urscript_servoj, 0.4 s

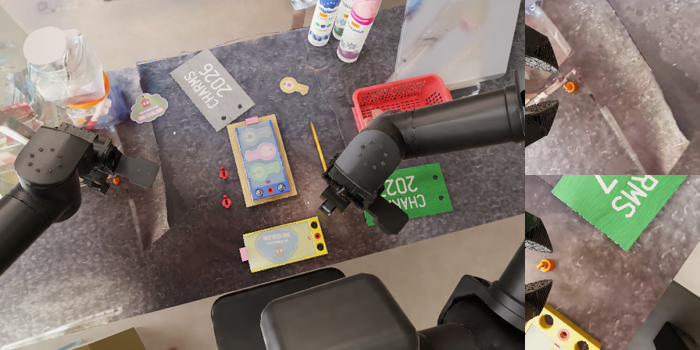R joints 53 -143 -41 -125 27 -37 40, 295 -147 15, 0 0 -100, -56 83 0, 33. L joints -127 56 -139 -107 5 13 -67, 477 337 57, 10 16 -98, -85 52 0, 35. Camera 166 54 931, 25 -6 -97, -25 -97 0
servoj([0.9197, -2.5015, -0.7229, -2.1766, 0.4755, -0.6534, 0.7039]) # right
rq_move(166) # right
servoj([-2.2204, 0.9853, -2.4195, -1.8720, 0.0880, 0.2314, -1.1766]) # left
rq_move(162) # left

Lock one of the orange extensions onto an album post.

servoj([0.9218, -2.5026, -0.7224, -2.1766, 0.4771, -0.6514, 0.7031]) # right
rq_move(246) # right
rq_move(163) # left
